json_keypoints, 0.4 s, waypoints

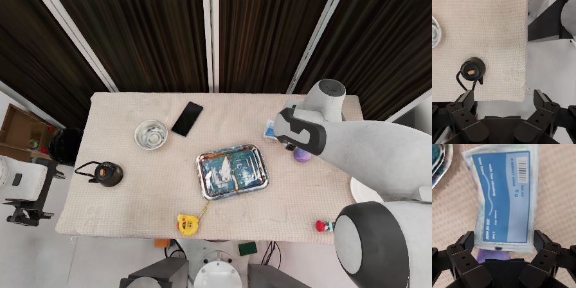R 588 -242 61, -3 1 -100, 91 -41 -3, 79. L 279 436 318, 0 0 -100, -100 -2 0, 85. Camera 217 30 897, 37 3 -93, 8 -100 0
{"right": {"points": [592.0, -242.4, 181.3, 543.0, -220.9, 62.9, 633.5, -262.1, 59.8]}, "left": {"points": [279.0, 436.5, 437.6, 226.2, 435.0, 317.8, 331.1, 437.0, 317.5]}}

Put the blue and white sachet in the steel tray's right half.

{"right": {"points": [498.0, -152.8, 210.5, 467.9, -117.2, 91.2, 523.5, -187.2, 89.8]}, "left": {"points": [278.6, 436.0, 437.2, 225.8, 434.6, 317.3, 330.7, 436.4, 317.1]}}
